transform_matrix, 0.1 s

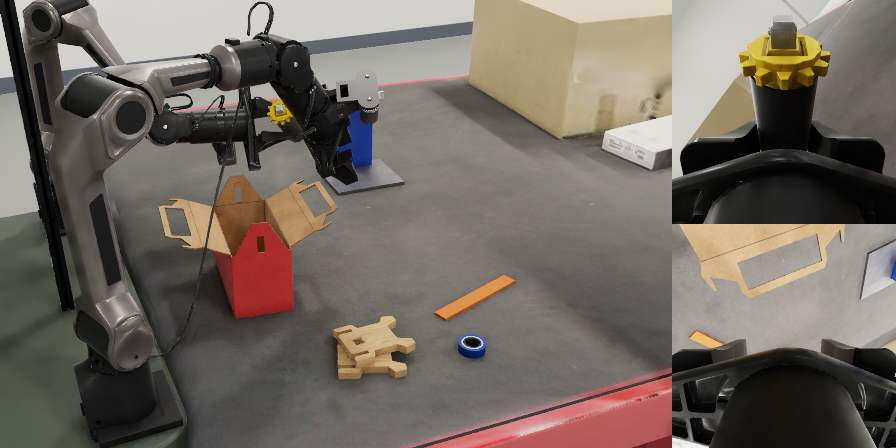R 387 -142 230, 49 26 -83, 26 87 42, 73. L 387 107 201, 99 -11 -7, -12 -63 -77, 38. Camera -63 -1136 692, 35 81 -47, 92 -40 0
right matrix: -0.832 0.257 0.491 0.387 0.421 0.869 0.259 -0.142 -0.360 0.423 -0.832 0.230; gripper: 0.073
left matrix: -0.040 -0.124 0.991 0.387 -0.768 -0.631 -0.110 0.107 0.639 -0.766 -0.070 0.201; gripper: 0.038

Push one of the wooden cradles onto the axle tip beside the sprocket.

right matrix: -0.938 0.202 0.282 0.381 0.242 0.964 0.114 -0.211 -0.248 0.175 -0.953 0.164; gripper: 0.078
left gripper: 0.025
